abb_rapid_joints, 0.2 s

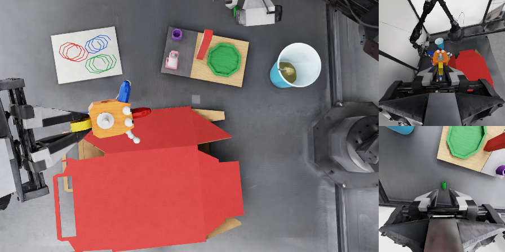R joints -52 26 1 1 68 -148, 332 -189 40, -11 -4 -99, -12 99 -2, 31. L joints -7 -33 27 31 43 -17, 34 105 354, 26 -82 -51, -95 -12 -29, 12. Camera 1 -9 867, 6 -7 -100, -2 -100 7
T_ROB_R: MoveAbsJ [-51.8,26.0,1.1,1.2,68.1,-148.3], vmax, fine, tool0;
T_ROB_R: g_MoveTo 31.2;
T_ROB_L: MoveAbsJ [-6.9,-33.0,27.0,30.9,42.9,-16.6], vmax, fine, tool0;
T_ROB_L: g_MoveTo 11.9;

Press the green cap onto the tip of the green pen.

T_ROB_R: MoveAbsJ [-52.4,27.4,2.0,3.1,66.5,-149.4], vmax, fine, tool0;
T_ROB_R: g_MoveTo 32.3;
T_ROB_L: g_MoveTo 0.0;
